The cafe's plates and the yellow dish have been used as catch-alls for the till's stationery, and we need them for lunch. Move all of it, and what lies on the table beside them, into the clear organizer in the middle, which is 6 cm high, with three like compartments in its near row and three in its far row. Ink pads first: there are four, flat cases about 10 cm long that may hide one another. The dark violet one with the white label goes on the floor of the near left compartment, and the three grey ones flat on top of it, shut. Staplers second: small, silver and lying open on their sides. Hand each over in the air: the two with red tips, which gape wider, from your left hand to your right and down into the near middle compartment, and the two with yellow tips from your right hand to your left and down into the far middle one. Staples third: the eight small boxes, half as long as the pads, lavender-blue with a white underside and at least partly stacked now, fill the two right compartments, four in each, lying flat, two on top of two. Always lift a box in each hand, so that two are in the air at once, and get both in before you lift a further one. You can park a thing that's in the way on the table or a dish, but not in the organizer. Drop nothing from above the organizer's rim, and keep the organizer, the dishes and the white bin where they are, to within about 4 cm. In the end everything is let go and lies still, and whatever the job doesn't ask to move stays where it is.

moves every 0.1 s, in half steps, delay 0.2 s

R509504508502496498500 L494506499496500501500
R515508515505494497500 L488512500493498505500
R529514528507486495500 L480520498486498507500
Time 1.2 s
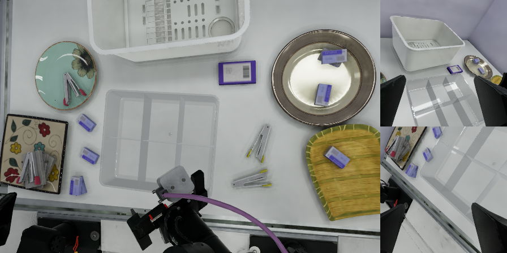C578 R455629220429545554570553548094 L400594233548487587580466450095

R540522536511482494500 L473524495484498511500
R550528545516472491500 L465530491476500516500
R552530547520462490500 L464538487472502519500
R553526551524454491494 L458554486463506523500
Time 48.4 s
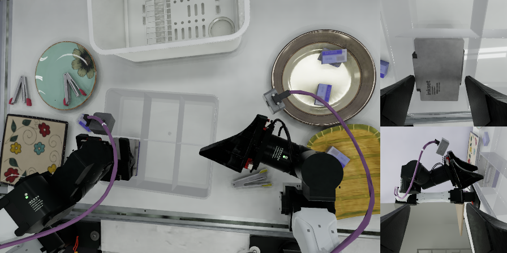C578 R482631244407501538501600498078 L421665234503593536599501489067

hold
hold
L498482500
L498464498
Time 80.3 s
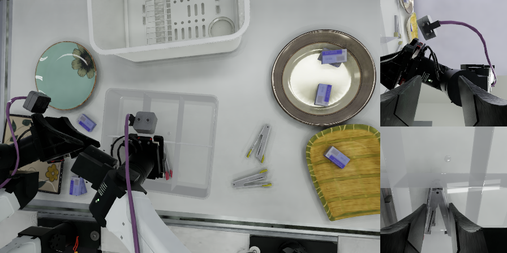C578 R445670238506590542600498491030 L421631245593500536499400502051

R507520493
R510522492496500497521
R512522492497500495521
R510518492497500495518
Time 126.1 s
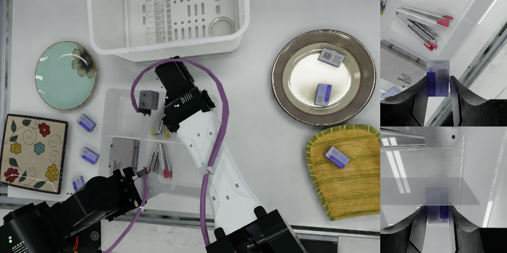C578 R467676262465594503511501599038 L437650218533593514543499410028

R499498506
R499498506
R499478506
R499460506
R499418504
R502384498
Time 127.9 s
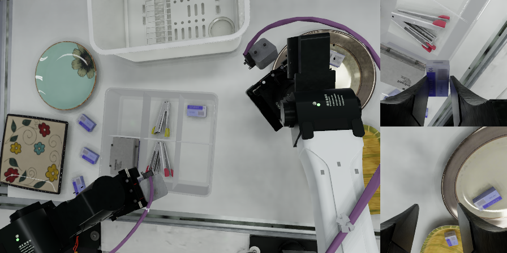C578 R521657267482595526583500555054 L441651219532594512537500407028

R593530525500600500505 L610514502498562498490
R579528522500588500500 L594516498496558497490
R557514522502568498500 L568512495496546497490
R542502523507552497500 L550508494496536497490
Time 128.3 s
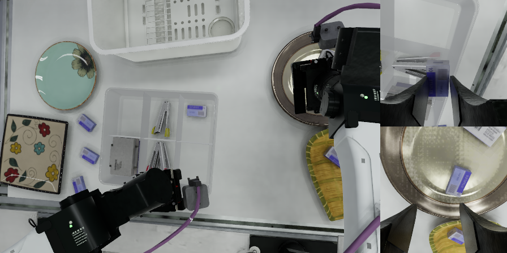C578 R539661271499595531600499506060 L458654221534594503510500400028

R523494517507532497500 L528502491496524499490
R512492511504520499500 L518498489496516499490
R505494505502512498500 L512496490496510499490
R503494505502508498500 L510496490496508501490
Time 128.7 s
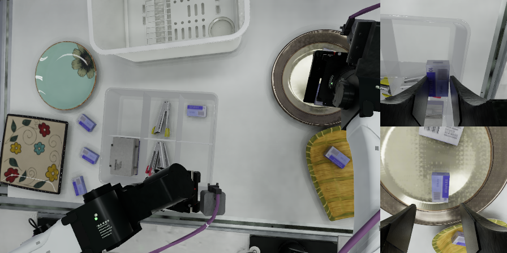C578 R545663273507595531598499483061 L465656221535594499495500400028

R502496502 L508498489496508501490
R502496500 L508498489494506501490
R502496502 L506500491496506501490
R502496502 L502502492
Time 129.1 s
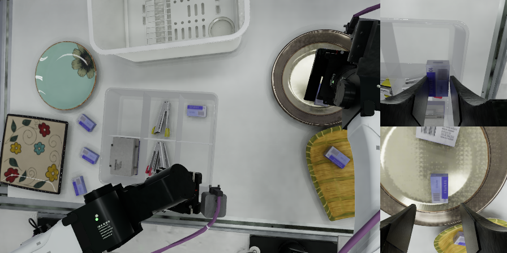C578 R546663273508595531598499479061 L466656221535594497492500400028

R500496502 L501502496
R500496502
R500496502
R500496502
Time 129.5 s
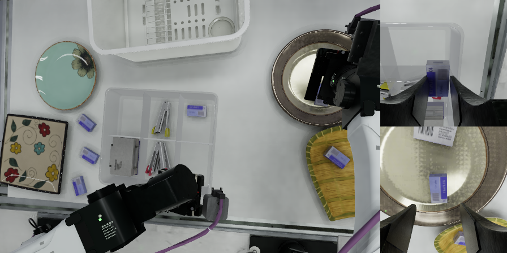C578 R546663273509595531597498478061 L466656220534594495490498400028

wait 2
L502514502
L503530505
L505558505500498498490
L509584508
L507600507500498498490
L512598513
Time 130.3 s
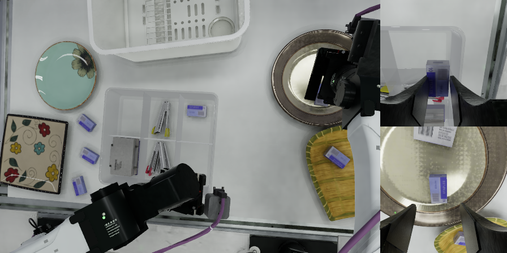C578 R546663273509594532597498478061 L467661220534594495490498400028

L514576513504498493490
L516554513504498491490
L514532511504498491490
L509520508504498493490
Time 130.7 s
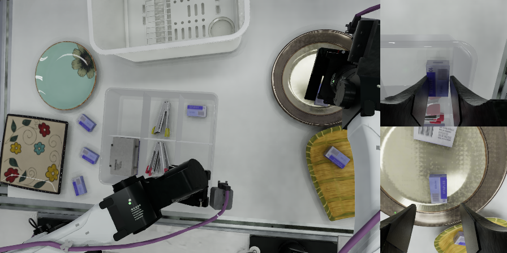C578 R546663273509594532597498478061 L467672220532594494490497401028

L503516505
L498514502
L496514501
L494514501
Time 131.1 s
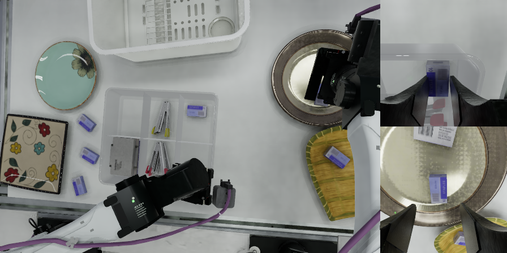C578 R546663273509594532597498478061 L469674221536593496490499401028

L494512501500498500514
L496506501500498500511
L494504499498498502509
L493502496
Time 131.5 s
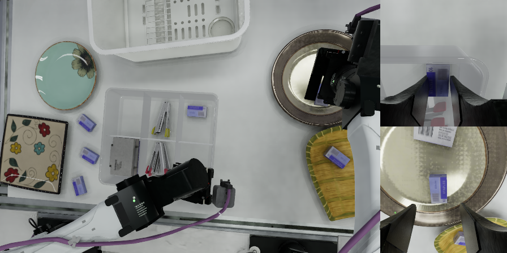C578 R546663273509594532597498478061 L470675221537593497490501401038

L493502496
L493502496
L493484496
L493466496
L493426496
L498384498
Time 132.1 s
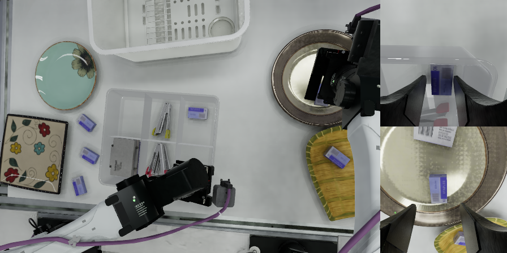C578 R546663273509594532597498478061 L469675221536593497490500400038

L480346506501504496500
L457324512504508493500
L401342517505514493506
L358370525505522495506
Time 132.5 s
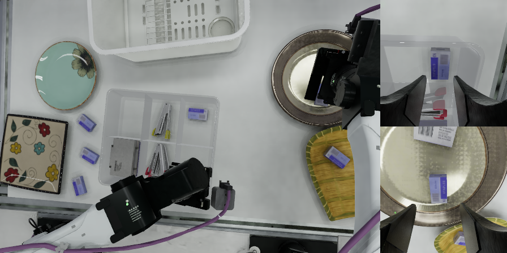C578 R546662273509594532597498478061 L468665220533594494490497401038

L330416525505528497509
L317456519502534502505
L318494513502540502508
L326512512502544500505
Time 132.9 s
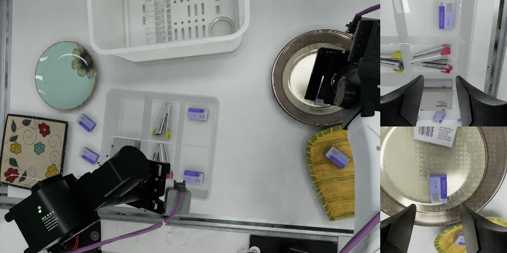C578 R546662274509594532597498478061 L444647226536593493486498401047

L334530512502546498508
L344540514505546497505
L365550512505546495507
L380556511505544493500
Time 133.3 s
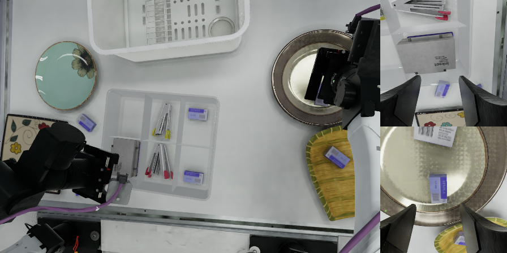C578 R546662274509594532597498478061 L416652229532594487475496403056

L406548510507542493500
L427540510507538493500
L451530511509534494500
L461526511507528495500
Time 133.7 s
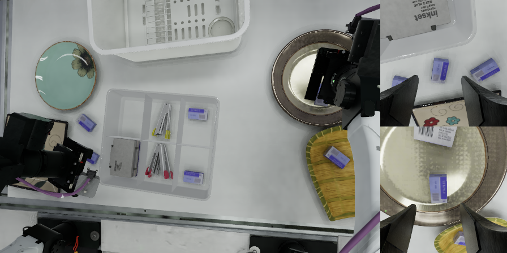C578 R546662274509594532597498478061 L399661230531593483465495407059

L476518509505520497500
L488510508504516499500
L495504505504512499500
L497502504502508498500
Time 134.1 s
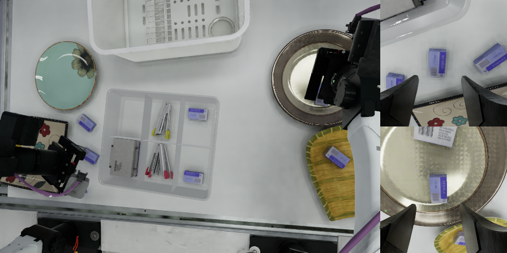C578 R546662274509594532597498478061 L393665231532593482456497410059

L498502502502506500500
hold
hold
hold
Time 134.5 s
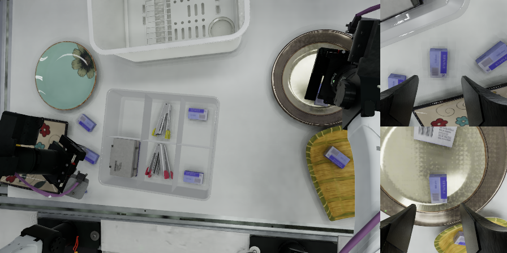C578 R546662274509594532597498478061 L393665232532593482454499411059

hold
R500514500 L498514502
R500530500 L498528502
R500552502 L497546504
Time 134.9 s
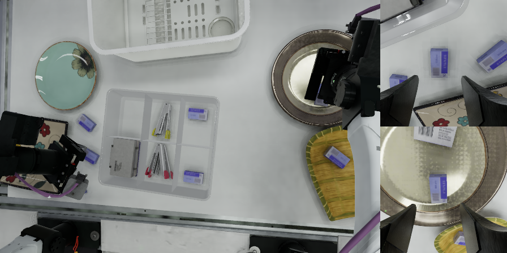C578 R546662274509594532597498478061 L394665232532593482452499412059

R501574496498498500500 L499560506
R500578492 L500552510
R499576494 L501544515
R499560496494498501500 L501522516506500499500
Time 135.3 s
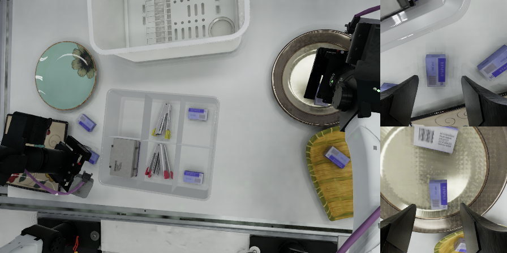C578 R546666274510593535598498478061 L393673230531593479452496412059

R499552494493498503500 L501510515
R498544487491498502500 L500504510
R499542485489500502500 L499502506
R496544481489500502500
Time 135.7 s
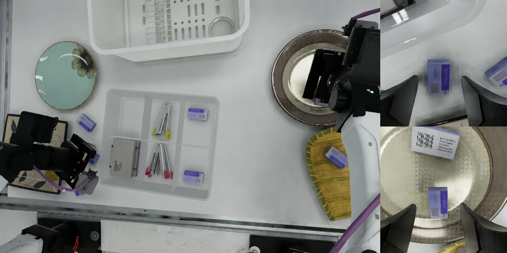C578 R547668276510592537598498478061 L393676232532593481452499412059

R496544481487500502500
R496540481489500502460 L500502500500500502460
R498524489491500502460 L500502500500500502460
R501508496498500502466 L500500500500500502469
